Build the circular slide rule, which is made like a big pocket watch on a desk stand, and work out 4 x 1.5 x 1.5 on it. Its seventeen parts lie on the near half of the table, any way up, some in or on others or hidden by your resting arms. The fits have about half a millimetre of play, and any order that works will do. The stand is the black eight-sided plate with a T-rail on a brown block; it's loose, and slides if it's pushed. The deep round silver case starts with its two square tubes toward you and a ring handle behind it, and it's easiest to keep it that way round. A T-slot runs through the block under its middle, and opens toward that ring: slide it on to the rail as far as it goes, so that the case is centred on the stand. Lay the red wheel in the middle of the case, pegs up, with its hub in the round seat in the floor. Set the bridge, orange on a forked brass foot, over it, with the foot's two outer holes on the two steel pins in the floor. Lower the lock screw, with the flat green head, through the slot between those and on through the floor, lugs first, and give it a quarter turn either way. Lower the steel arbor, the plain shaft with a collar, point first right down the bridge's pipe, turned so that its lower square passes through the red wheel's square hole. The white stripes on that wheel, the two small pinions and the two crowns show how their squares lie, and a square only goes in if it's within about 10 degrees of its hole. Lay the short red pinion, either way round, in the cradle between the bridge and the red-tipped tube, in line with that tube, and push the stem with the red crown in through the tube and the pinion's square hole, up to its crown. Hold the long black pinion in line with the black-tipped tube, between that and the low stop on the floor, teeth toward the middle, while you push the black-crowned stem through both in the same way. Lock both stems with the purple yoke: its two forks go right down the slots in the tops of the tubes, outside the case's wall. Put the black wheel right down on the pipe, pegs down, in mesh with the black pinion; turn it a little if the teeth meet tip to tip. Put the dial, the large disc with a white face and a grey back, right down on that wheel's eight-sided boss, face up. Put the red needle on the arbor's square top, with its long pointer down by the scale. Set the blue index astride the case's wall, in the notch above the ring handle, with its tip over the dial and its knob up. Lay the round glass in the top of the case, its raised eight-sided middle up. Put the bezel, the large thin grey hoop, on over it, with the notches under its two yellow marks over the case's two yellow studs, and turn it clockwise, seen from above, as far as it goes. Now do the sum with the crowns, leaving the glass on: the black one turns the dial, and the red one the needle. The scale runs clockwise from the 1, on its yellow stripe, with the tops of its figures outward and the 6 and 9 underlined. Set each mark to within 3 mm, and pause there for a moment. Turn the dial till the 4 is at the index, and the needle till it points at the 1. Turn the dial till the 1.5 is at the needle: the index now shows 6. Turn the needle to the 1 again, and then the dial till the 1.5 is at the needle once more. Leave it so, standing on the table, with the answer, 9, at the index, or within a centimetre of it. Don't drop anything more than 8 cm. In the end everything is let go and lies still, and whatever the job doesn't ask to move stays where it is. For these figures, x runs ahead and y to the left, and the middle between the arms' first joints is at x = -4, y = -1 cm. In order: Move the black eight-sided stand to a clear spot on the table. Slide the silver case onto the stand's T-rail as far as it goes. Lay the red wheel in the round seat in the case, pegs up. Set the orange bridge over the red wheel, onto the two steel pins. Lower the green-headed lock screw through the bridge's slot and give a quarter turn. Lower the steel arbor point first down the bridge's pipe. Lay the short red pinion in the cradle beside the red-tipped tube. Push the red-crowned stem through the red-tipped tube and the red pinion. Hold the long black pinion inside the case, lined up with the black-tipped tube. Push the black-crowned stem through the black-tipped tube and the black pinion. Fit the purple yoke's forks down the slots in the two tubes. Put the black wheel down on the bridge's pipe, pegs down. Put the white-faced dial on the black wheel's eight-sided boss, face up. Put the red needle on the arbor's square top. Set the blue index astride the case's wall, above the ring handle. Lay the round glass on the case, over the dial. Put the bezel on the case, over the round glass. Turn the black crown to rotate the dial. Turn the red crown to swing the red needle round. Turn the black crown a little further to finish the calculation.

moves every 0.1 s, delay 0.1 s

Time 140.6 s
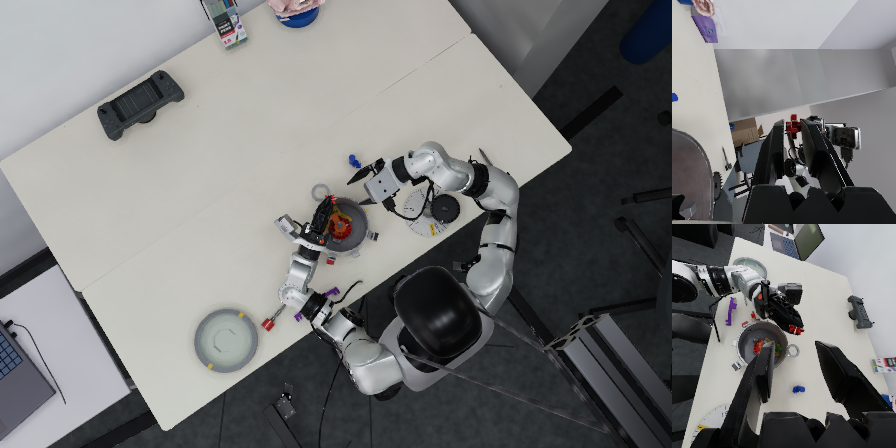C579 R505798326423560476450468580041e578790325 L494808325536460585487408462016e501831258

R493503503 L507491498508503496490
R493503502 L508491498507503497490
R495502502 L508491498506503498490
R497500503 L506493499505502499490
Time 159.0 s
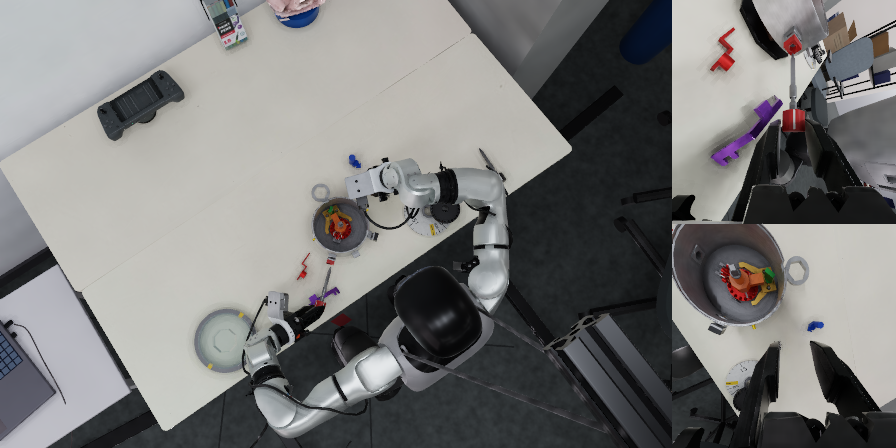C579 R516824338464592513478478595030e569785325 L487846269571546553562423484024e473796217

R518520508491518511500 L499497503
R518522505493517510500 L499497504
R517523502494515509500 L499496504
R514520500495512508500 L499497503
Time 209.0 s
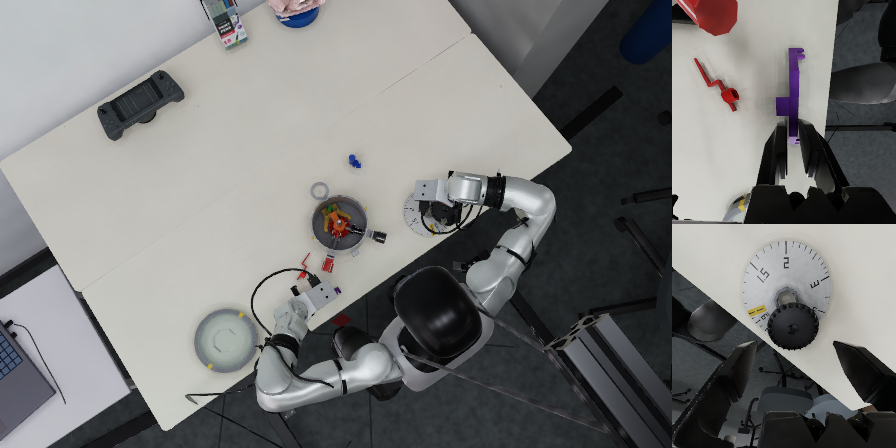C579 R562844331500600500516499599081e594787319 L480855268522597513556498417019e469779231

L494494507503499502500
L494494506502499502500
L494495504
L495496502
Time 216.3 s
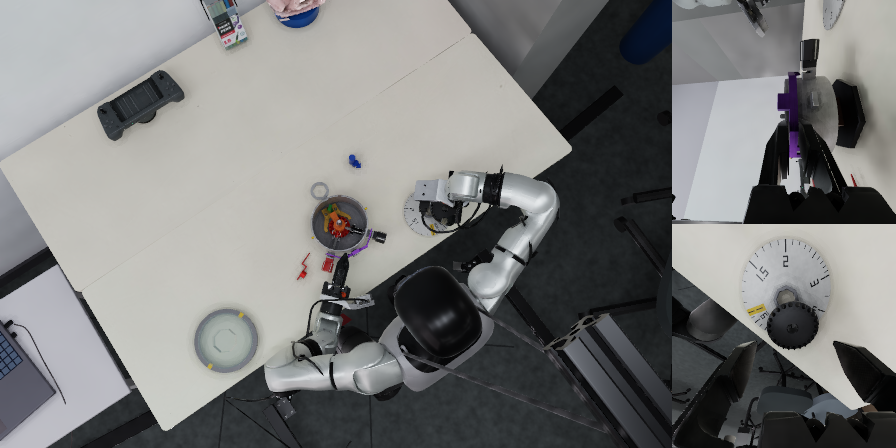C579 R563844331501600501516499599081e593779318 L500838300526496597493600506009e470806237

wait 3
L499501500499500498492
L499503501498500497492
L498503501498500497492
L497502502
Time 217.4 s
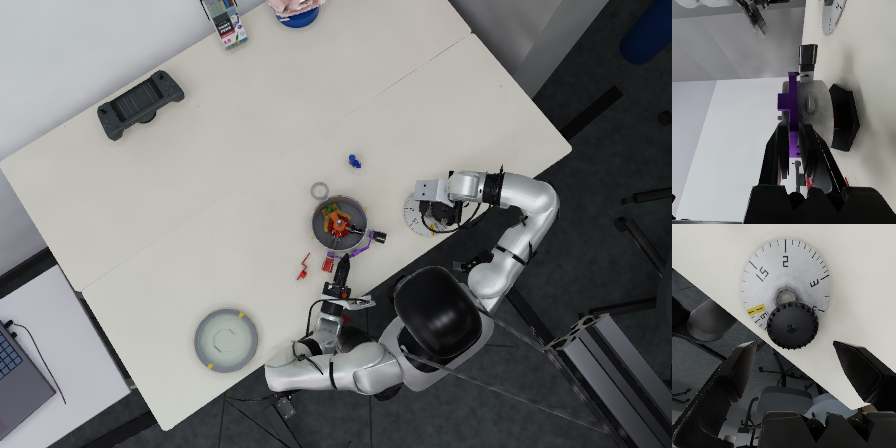C579 R562844331501600501516499599081e593779318 L501839300526496596496600505009e470807237

L498508501
L498510501
L498511501
L500500500500500500492
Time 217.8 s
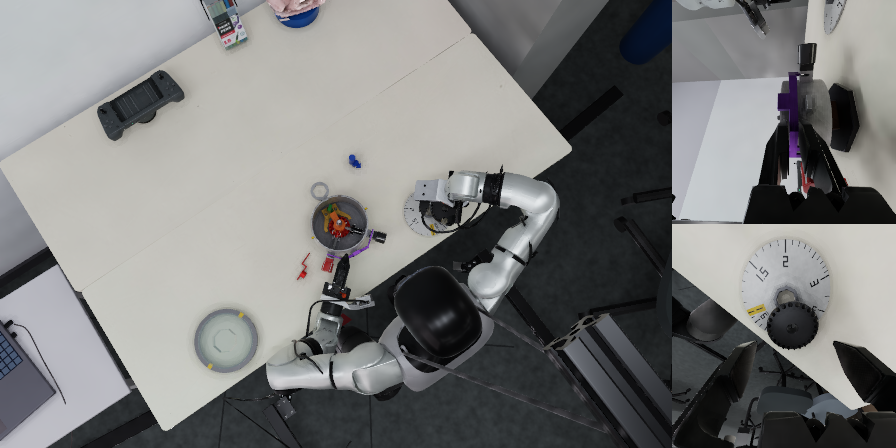C579 R562844331501600501516499599081e593779318 L500841300526495596496600507009e471808237

L500500500500500500492
hold
hold
hold
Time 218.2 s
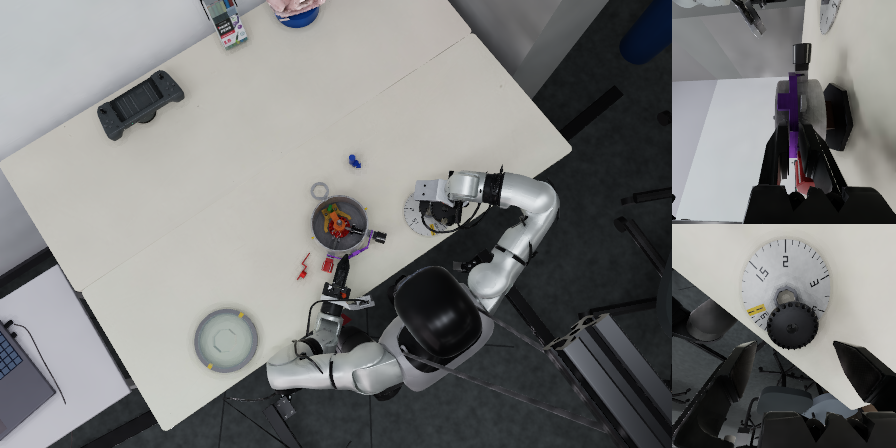C579 R562844331501600501516499599081e593779318 L500841300526496596496600506009e471808237

L500498500
L500495500
L499494501499501500492
L499495502497501499492
L499499502
L500501501
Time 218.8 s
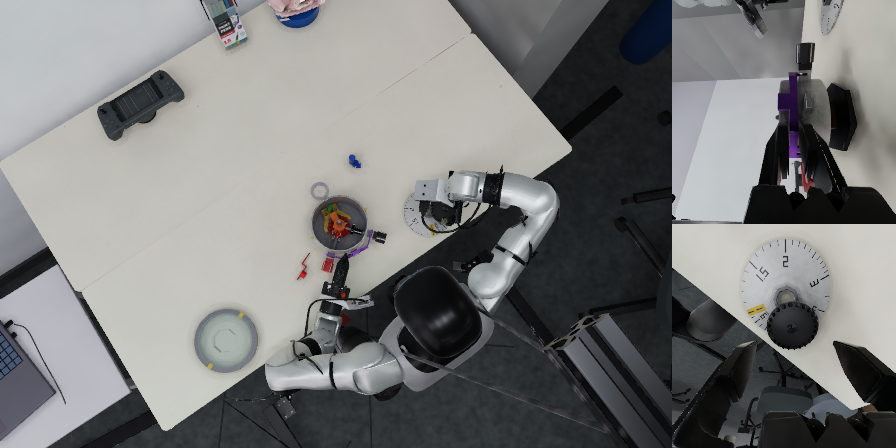C579 R562844331501600501516499599081e593779318 L500840300527497596497600504009e470807237

L500502501
L500502501
L499502501
L500502501
L500502501
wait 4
L500503501
L500505501
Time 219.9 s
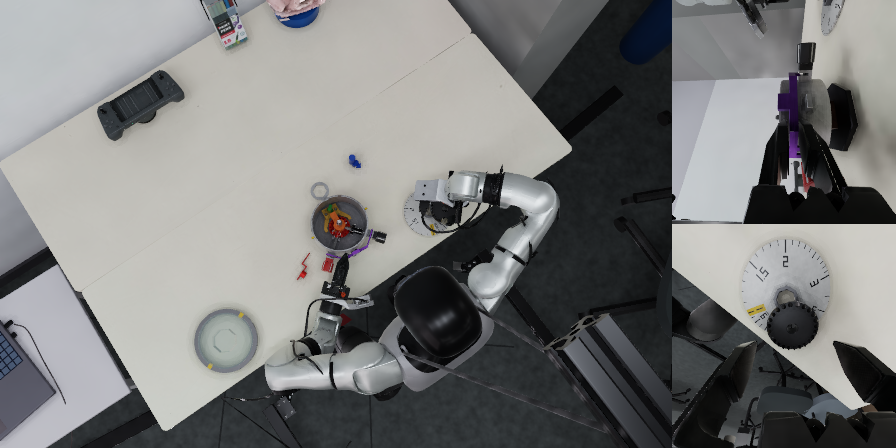C579 R562844331501600501516499599081e593779318 L500840300527497596497600504009e470807237

L500508501
L499509500
L498507500
L498505500
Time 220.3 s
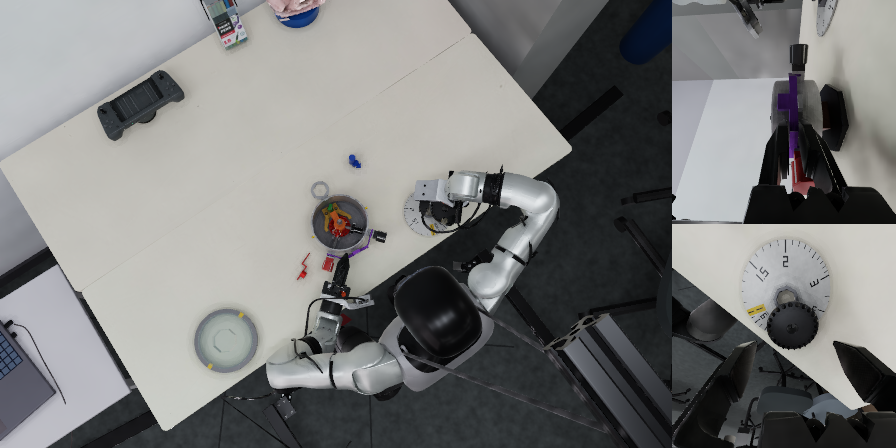C579 R562844331501600501516499599081e593779318 L500842301527498596497600503009e470808238

L499505500
L499504500
L499504500
L499504500
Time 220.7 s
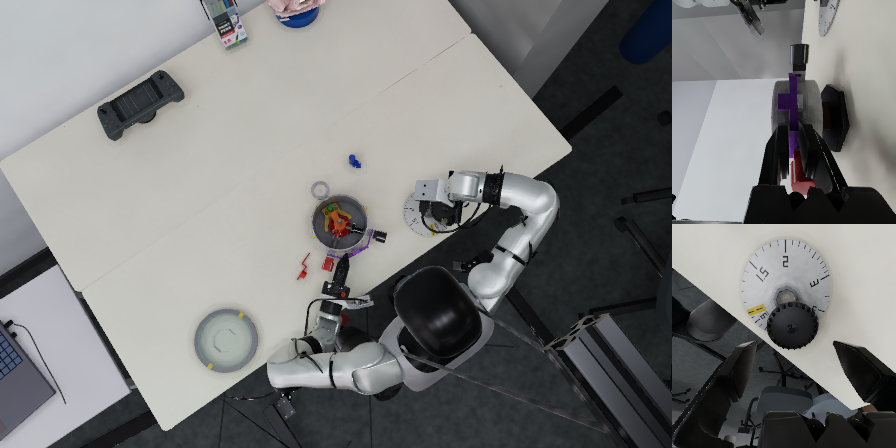C579 R562844331501600501516499599081e593779318 L500842301528495596498600505009e471809238

L499504500
L499504500
L499504500
L499504500
L499504500
L499504500497499500514
L499504500497499500512
L499503500498499500509
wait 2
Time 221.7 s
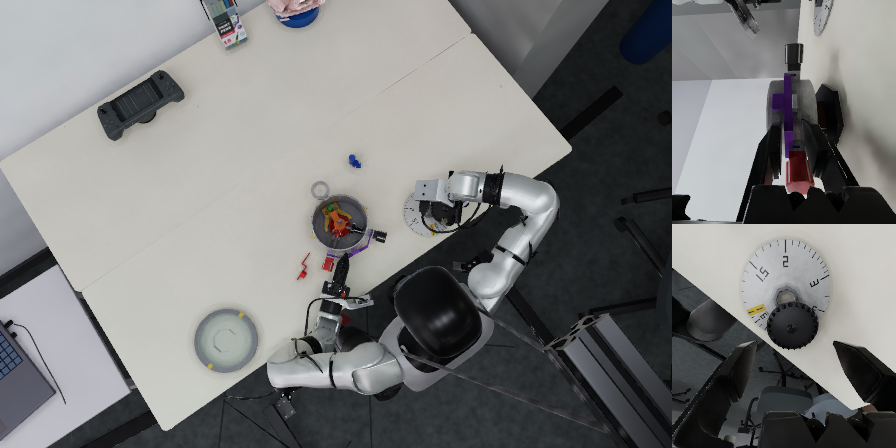C579 R562844331501600501516499599081e593779318 L500844301527498596498600502020e471808237

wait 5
L496500488
L493500477
L493499473
L498497476
L500488484
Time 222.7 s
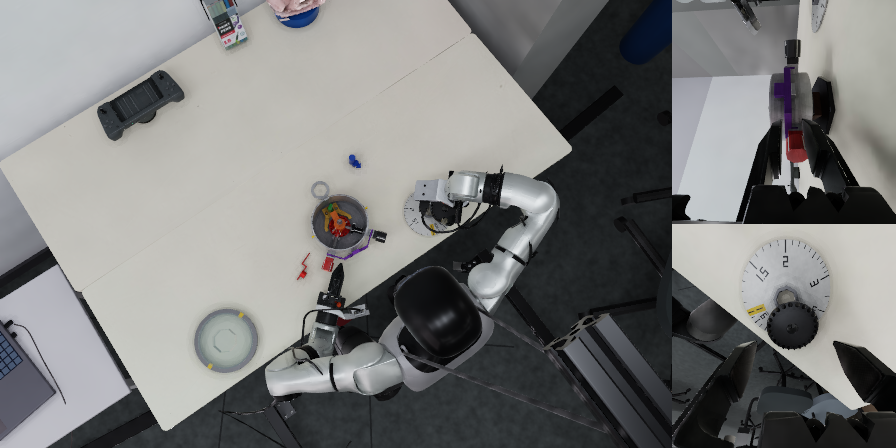C579 R562844331501600501516499599081e593779318 L497843293525499597497600502020e470805233

L502481490
L504470495
L505465498
L506475499
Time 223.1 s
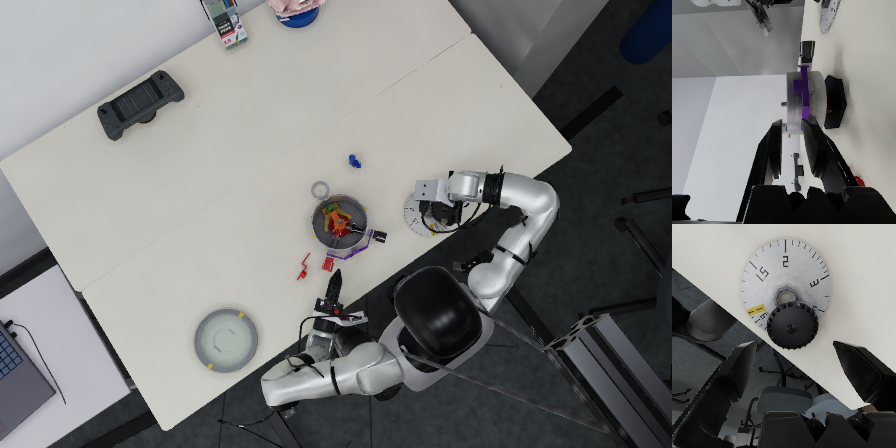C579 R562844331501600501516499599081e593779318 L496834291525498597496600503020e469800230

L506490499
L505499499
L502501499
L502501499
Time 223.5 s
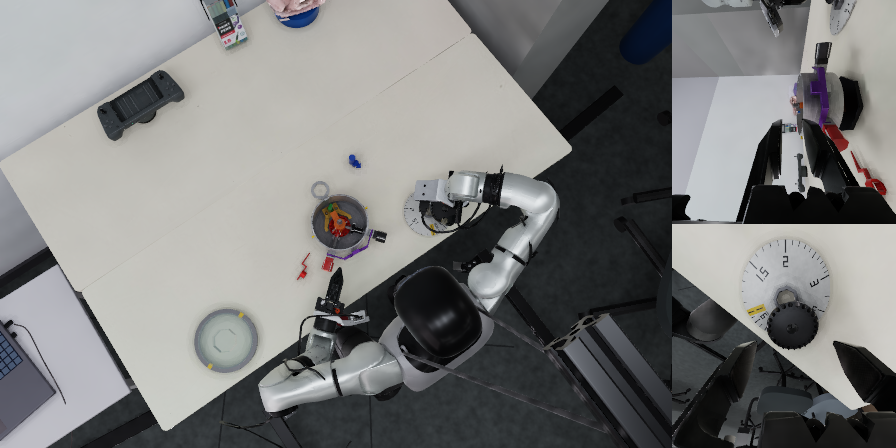C579 R562844331501600501516499599081e593779318 L497831291526498597498600502020e469796228

L502501499
hold
hold
hold
L500500501e500500500
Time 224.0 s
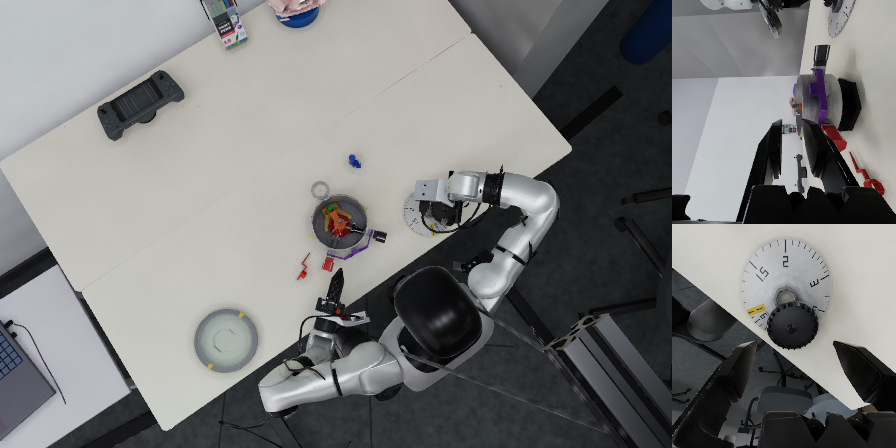C579 R562844331501600501516499599081e593779318 L497832291526499596498600502020e469796228

L498500502500499499500e500500500
L494499504500497498500e500501499
L490500506499494497500e501501498
L485500508498491496500e501502497
L482500510498489494500e501503497
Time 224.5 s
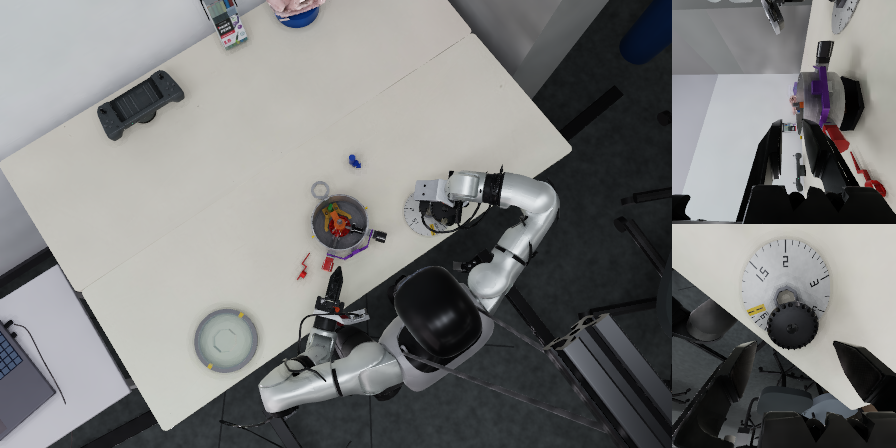C579 R562844331501600501516499599081e593779318 L496831292523498597500600502020e469797228

L480499511498487493500e501504497
L477498511498485491500e502504496
L475498511498484490500e502504496
L473498511497483489500e502504495
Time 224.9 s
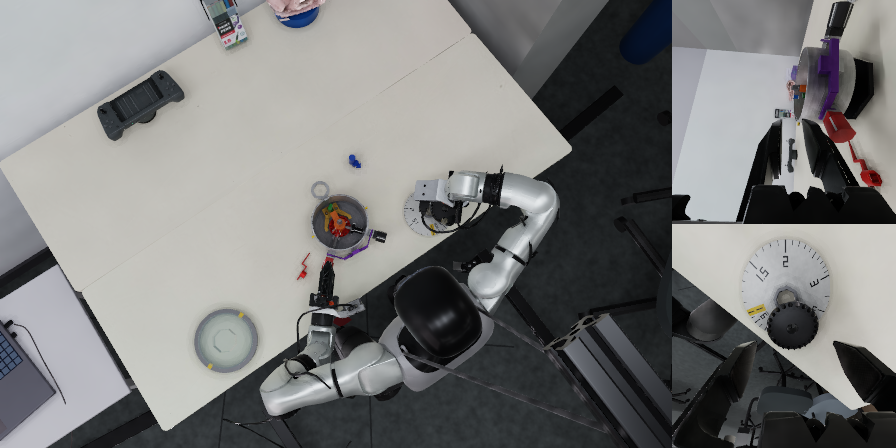C579 R562844331501600501516499599081e593779318 L488832295506501600510599499020e469798226

L471498510497483488500e502504494
L470498508497482486500e503504493
L469497507498481484500e503505493
L469497505499481483500e503505493
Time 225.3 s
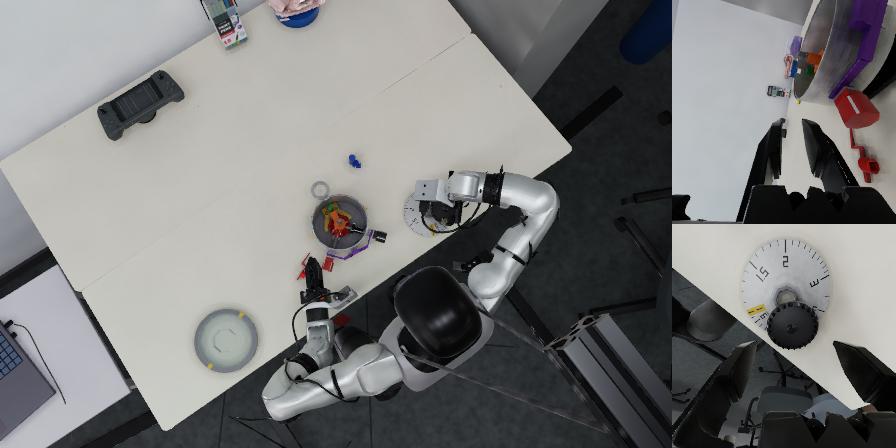C579 R562844331501600501516499599081e593779318 L480833296488506599525597497020e470800224

L469497503499481482500e503504493
L470498500499482481500e504503492
L471497499499482480500e504503491
L473497497500483479500e504503491
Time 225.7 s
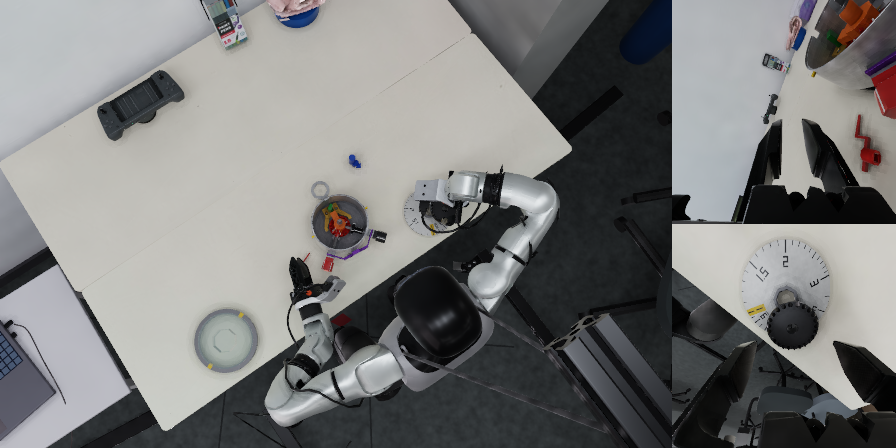C579 R562844331501600501516499599081e593779318 L470835296466517593548587502020e472801221

L475495496501483479500e505502491
L477494495502484479500e505501490
L480494494503486478500e505500490
L482493493503487478500e505499489
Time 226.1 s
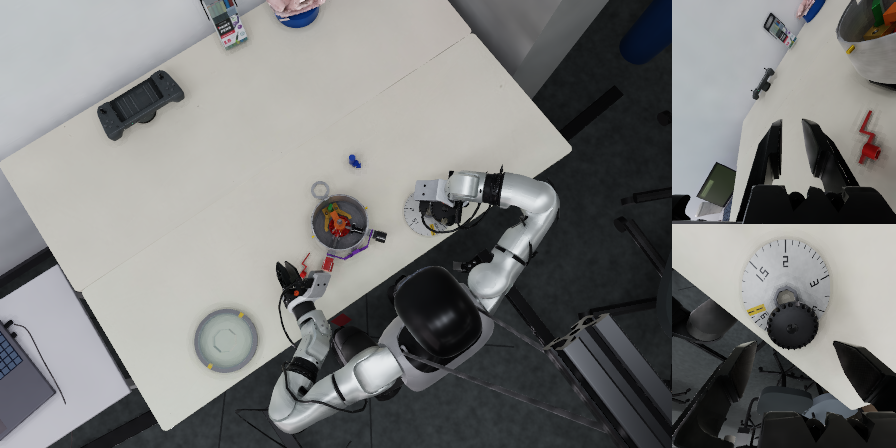C579 R562844331501600501516499599081e593779318 L464836293455528585568572512020e474802217

L485490493505488479500e505499489
L487488494506489479500e505498490
L489488494506490480500e505498490
L491486494507491481500e505497490
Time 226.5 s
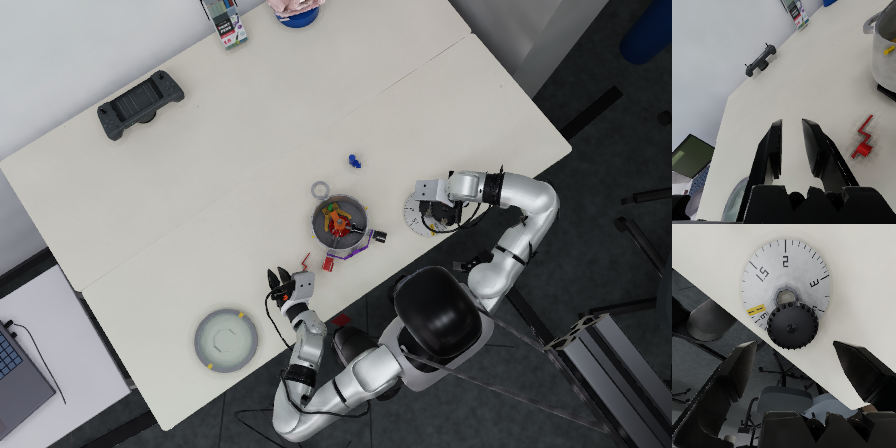C579 R562844331501600501516499599081e593779318 L460835289452538579582551525020e476802213

L493484494507492482500e506497490
L495482495508493483500e505496490
L497481496508494484500e505496491
L498481496508495485500e505495491
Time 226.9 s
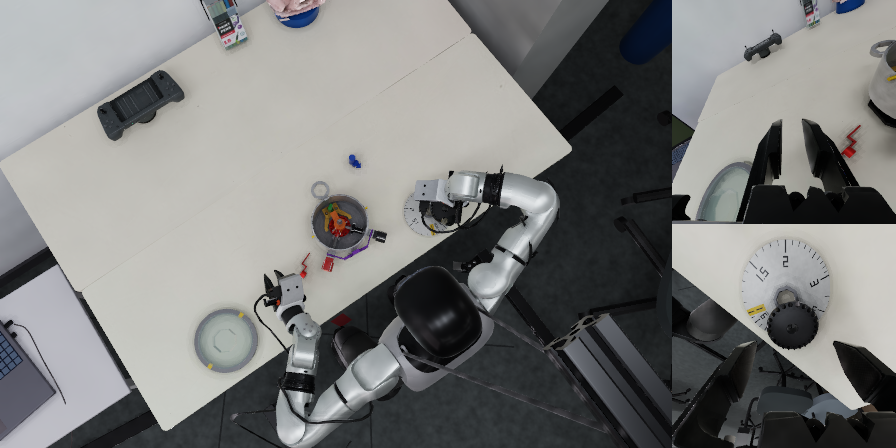C579 R562844331501600501516499599081e593779318 L460832287454543578589530535020e478801210

L499480497508496487500e505495492
L499481497507497488500e505495492
L500481498507498490500e504495493
L500483498506498491500e504495494
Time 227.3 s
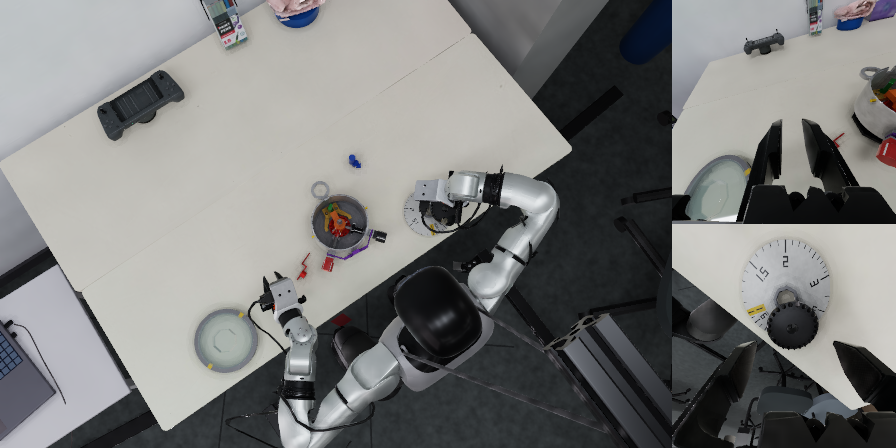C579 R562844331501600501516499599081e593779318 L461827286458544579591514540020e480799207

L500484498506498492500e504496495
L500485499505498494500e503497496
L500488499504499495500e503497496
L500490499503499497500e502497497
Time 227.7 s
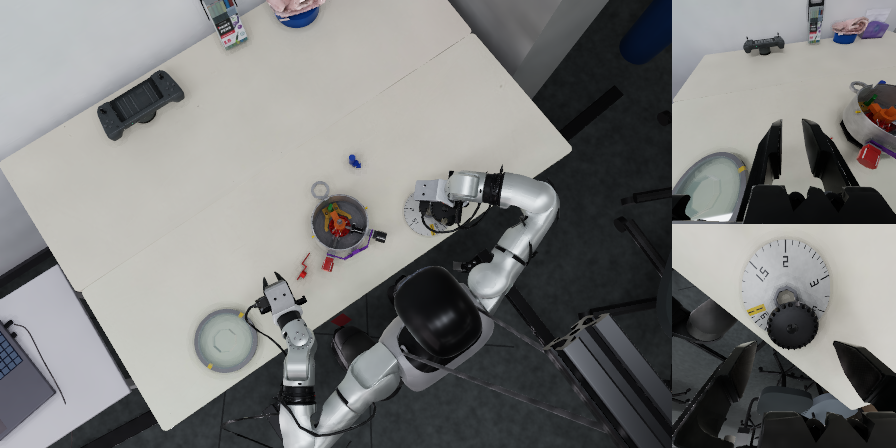C579 R562844331501600501516499599081e593779318 L462823285461543581591504542020e481798205

L498493498502499498500e502498497
L498495499e501499498
L497497499
L497498499
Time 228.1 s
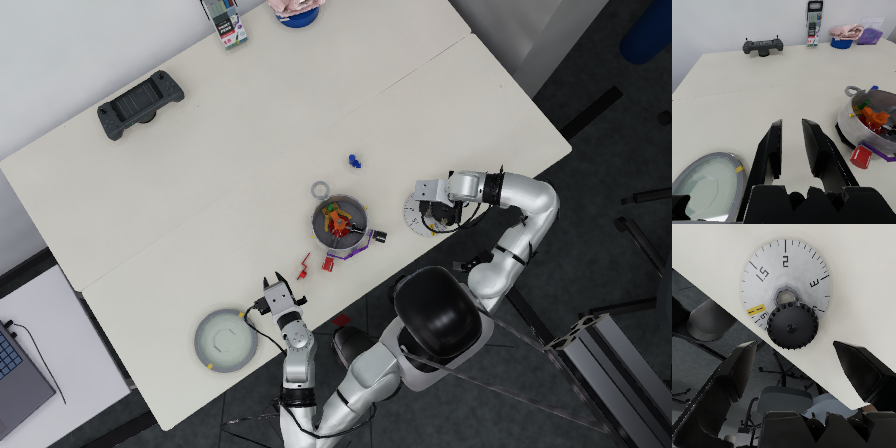C579 R562844331501600501516499599081e593779318 L462822285461543582591502542020e481798205

L497498499
L497498499
L498498499
L498499500
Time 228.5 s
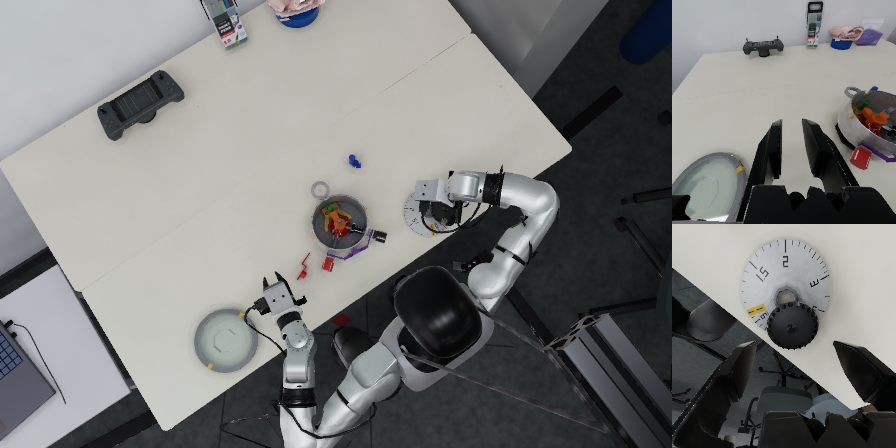C579 R562844331501600501516499599081e593779318 L462821285461543582591502542020e481798205

hold
hold
L500505500
L500509500
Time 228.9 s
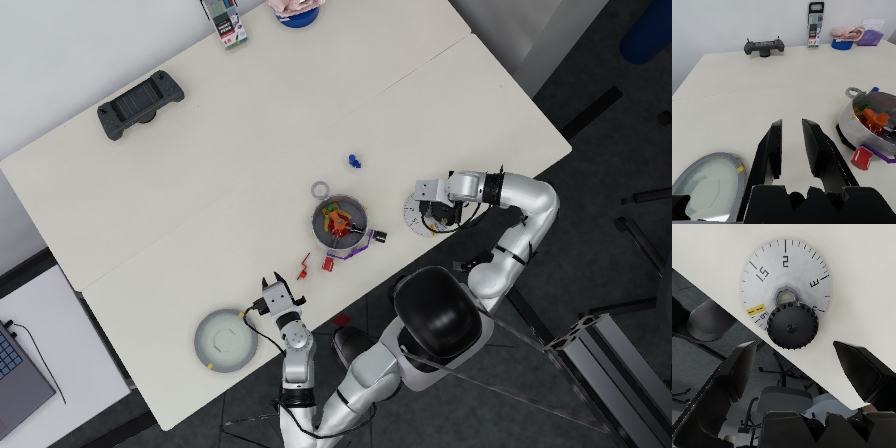C579 R562844331501600501516499599081e593779318 L461822285461543581591501542020e481798205

L500510500
L500509501
L500509501
L500508501
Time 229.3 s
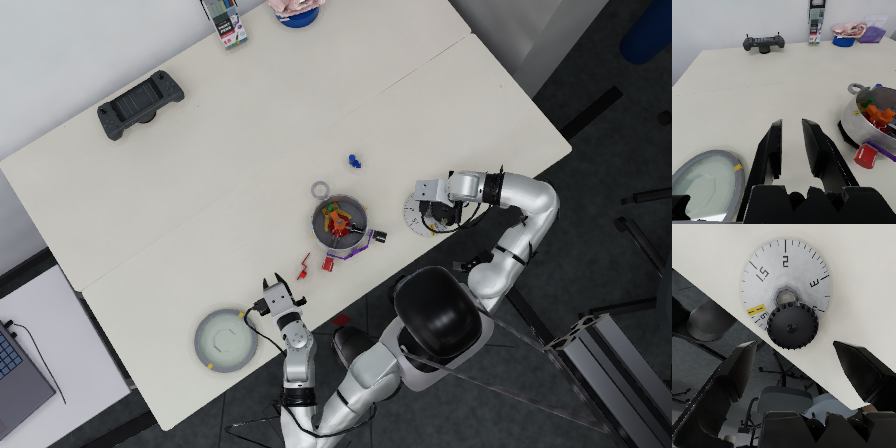C579 R562844331501600501516499599081e593779318 L461825285461543581590501543020e482799205

L500509500
L500506501
L500503501
hold
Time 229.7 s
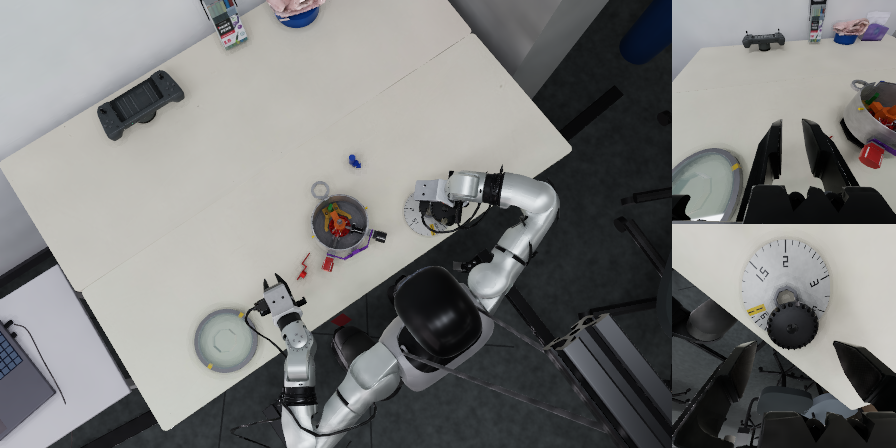C579 R562844331501600501516499599081e593779318 L461828285461543581590501543020e482801205

hold
hold
R500500500500496500500
R500500500500491500500
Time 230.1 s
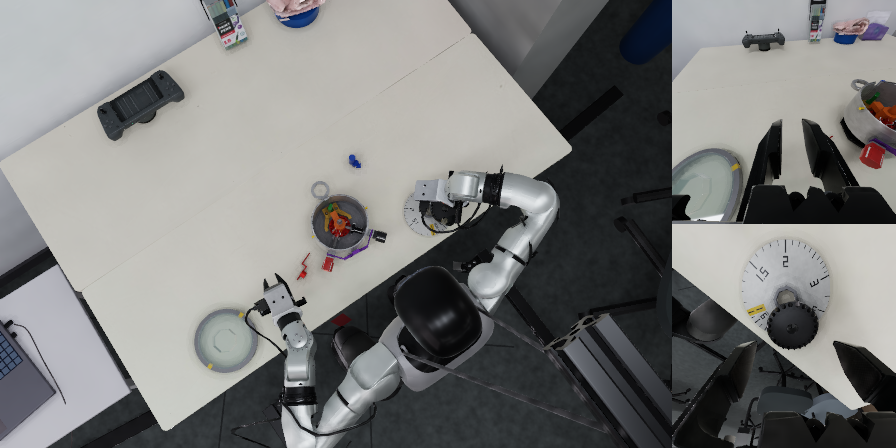C579 R562844331500600500515500599081e593779318 L461828285461543581590501543020e482801205

R500499501501486500500
R500499501501484500500
R500500501501485500500
R500500500501486500500
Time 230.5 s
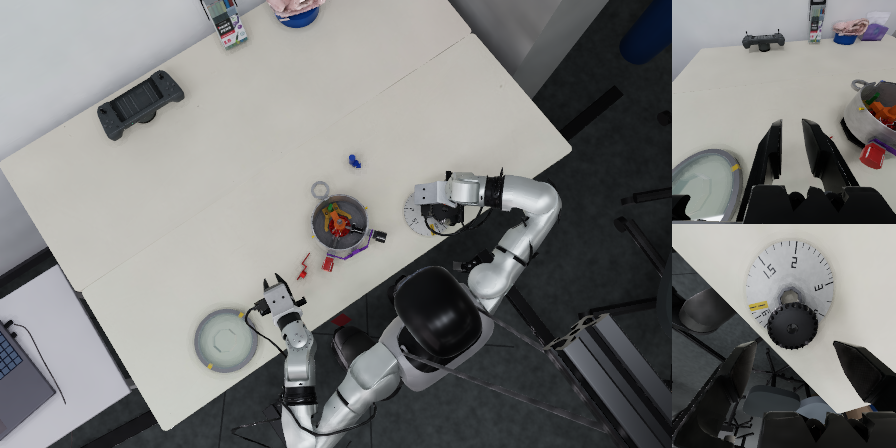C579 R562844331500600501499499600081e594778318 L461828285461543581590502543020e482801205

R501500500500491500500
R501500500500495499500
hold
hold
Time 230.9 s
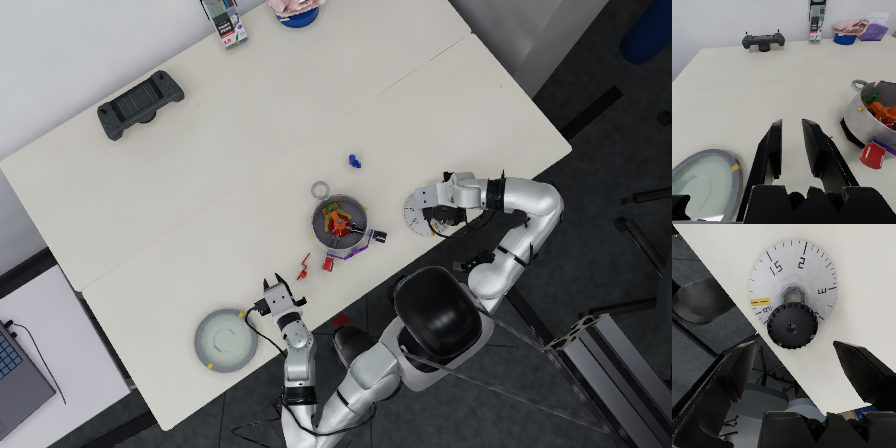C579 R562844331500600501491499600081e594778317 L461828285461543581590502543020e482801205

hold
hold
R500510500
R499517500
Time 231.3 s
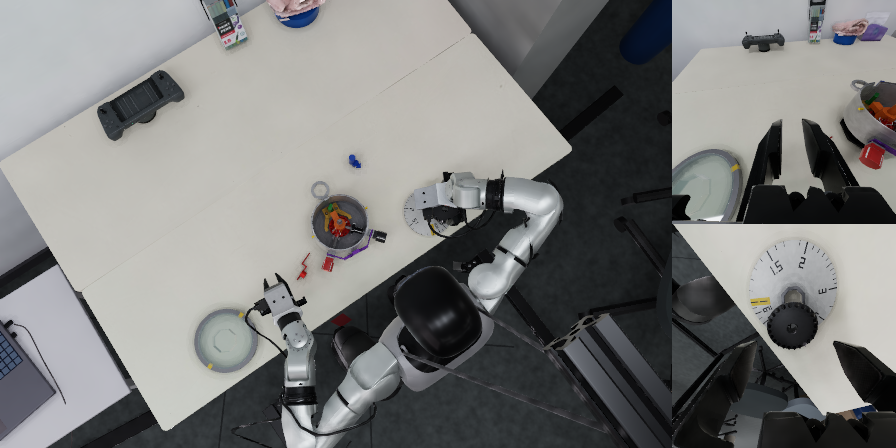C579 R562844331500600501490499600081e594779318 L461828285461543581590502543020e482801205

R499520500
R500513501
R500510501
R500510500
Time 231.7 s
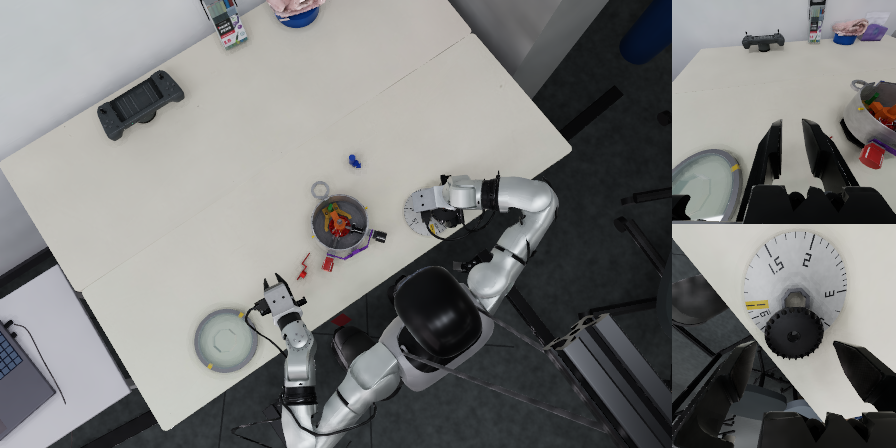C579 R562850331500600501490499599081e592781319 L461828285461543581590502543020e482801205

R500511499
R501510499
R501509500
R501509500
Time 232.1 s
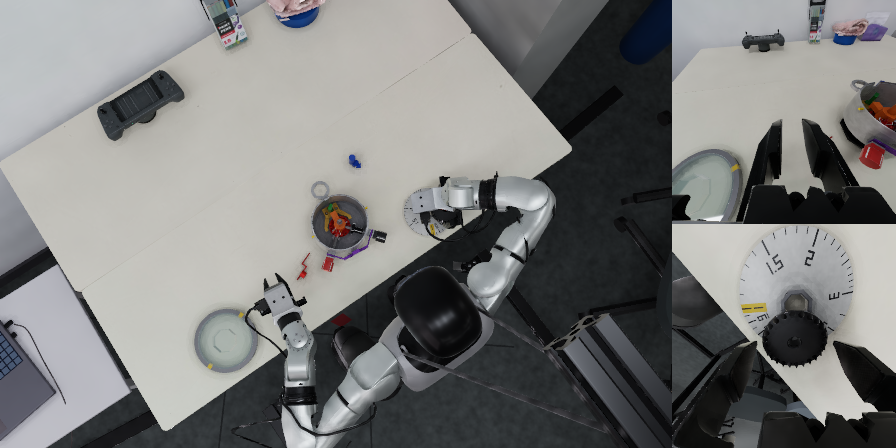C579 R562853331500600501490499599081e592782319 L461828285461543581590502543020e482801205

R500509500
R501506499499500500481
R501503499499500500481
R502501500500501500489
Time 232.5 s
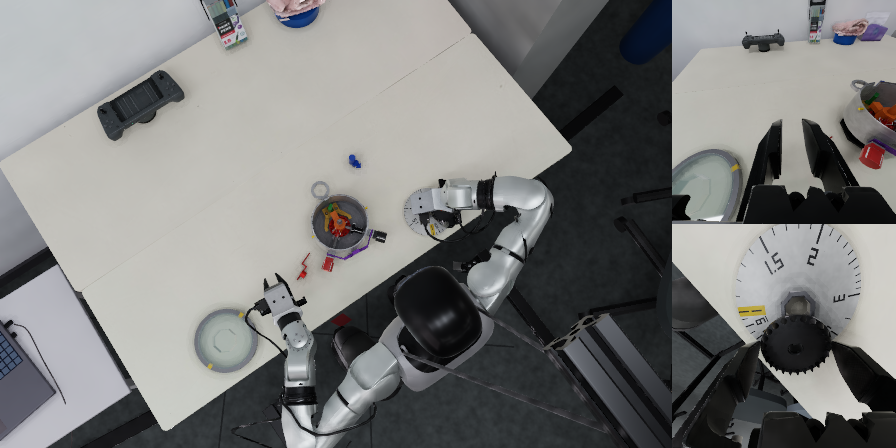C579 R562855331500600501489499599072e591783320 L461828285461543581590502543020e482801205

R501501500500501500490
R501501499500501500490
R502501499500501500491
hold
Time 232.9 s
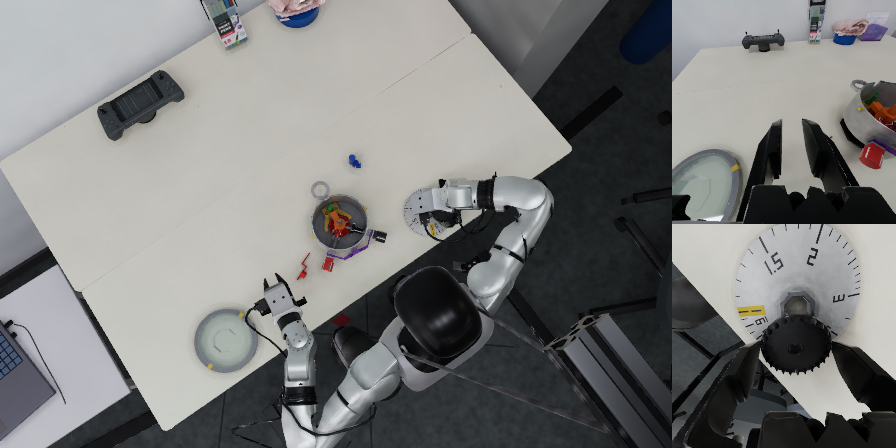C579 R562855331500600501490499599072e591783320 L461828285461543581590502543020e482801205

hold
hold
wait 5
R501493500
R501486500
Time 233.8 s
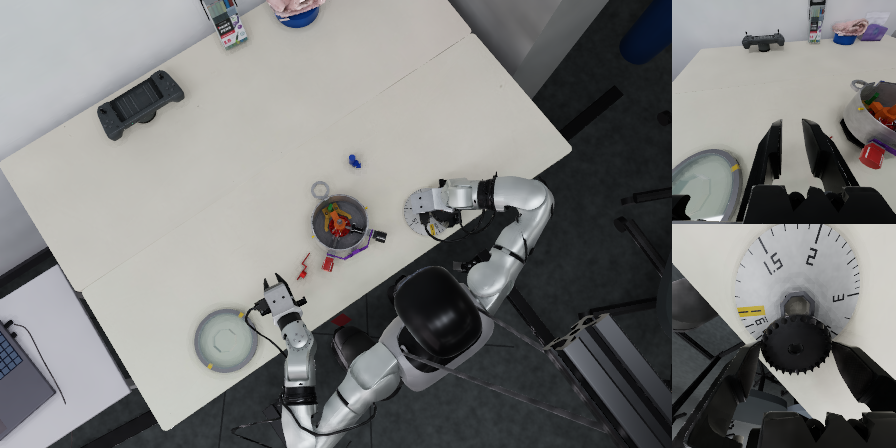C579 R562855331500600501490499600072e591783320 L461828285461543581590502543020e482801205

R489477500497499502490
R476472500495498506490
R479479501496498505490
R476481503496499506490
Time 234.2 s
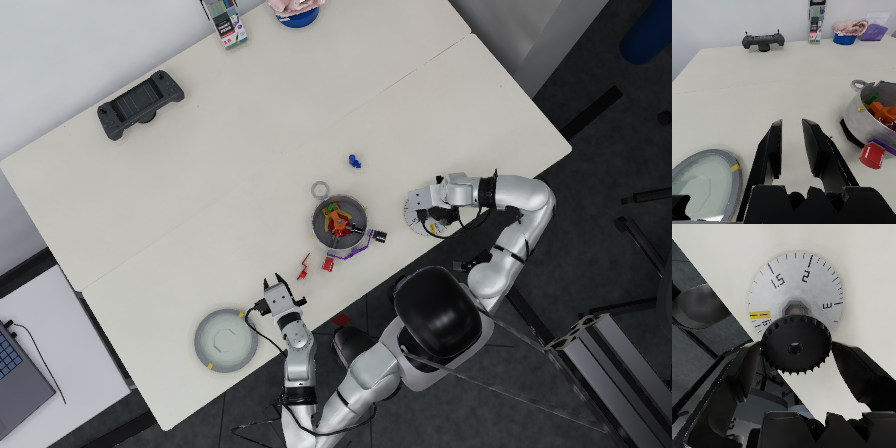C579 R557847331496600496489503599072e590780320 L461828285461543581590502543020e482801205

R470481503494499508490
R461476505493498510490
R472482504495499508490
R471482501495499509490
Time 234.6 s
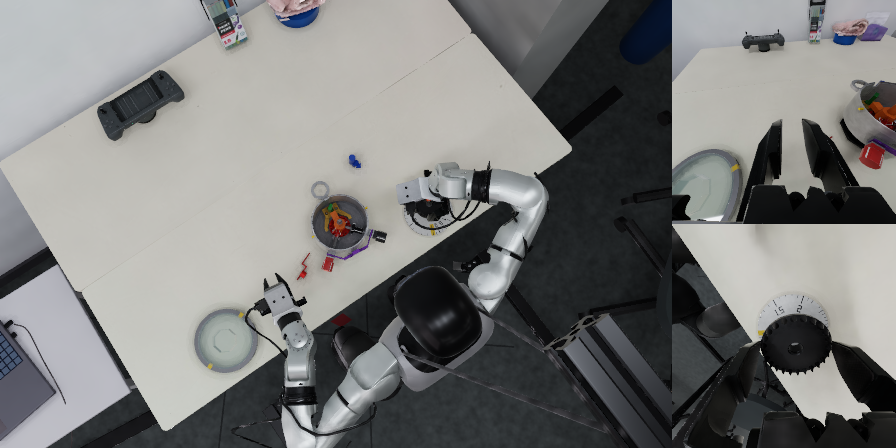C579 R548841331489599488487511599072e586779321 L461828285461543581590502543020e482801205

R467481498493499511490
R460479496491498513490
R458478494490498514490
R458477493490499514490
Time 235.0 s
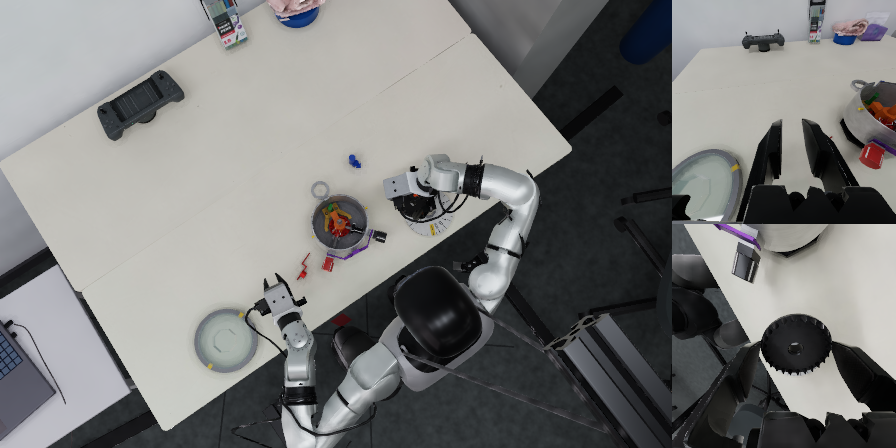C579 R537837330478595478484519597072e582779323 L461828285461543581590502543020e482801205

R461478494491499514490
R461476492490500515490
R460475490489499516490 Le499494500
R466478490490499514490 Le499494500
